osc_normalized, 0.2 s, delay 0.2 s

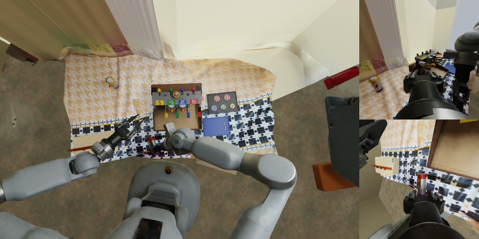R 293 79 26, -27 45 -85, 41 -75 -52, 45. L 435 158 170, 78 -52 -34, -56 -83 0, 31. Camera 364 -40 1082, 10 2 -99, 18 -98 0

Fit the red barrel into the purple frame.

[-0.002, 0.001, -0.003, -0.002, -0.003, -0.013, 0.99, 0.000, 0.000, 0.000, 0.000, 0.000, 0.000, 0.42]
